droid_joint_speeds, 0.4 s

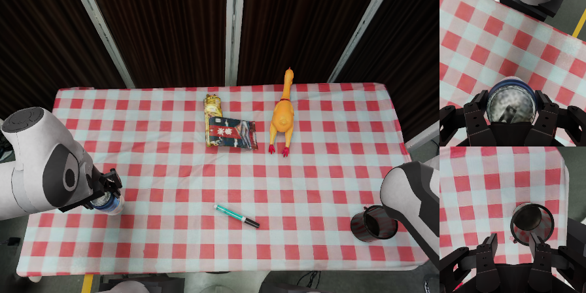R joints -15 -28 -16 -165 -11 138 25, 292 -413 178, 0 0 -100, -100 1 0, 44. L joints 8 -25 10 -167 3 131 121, 266 321 142, -19 -9 -98, -47 88 1, 62. Camera 108 -2 899, 39 3 -92, 5 -100 -1

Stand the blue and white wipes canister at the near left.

[0.00, 0.00, 0.00, 0.00, 0.00, 0.00, 0.00, 0.49, 0.06, 0.21, 0.10, -0.01, 0.07, 0.23, 0.11, 0.75]
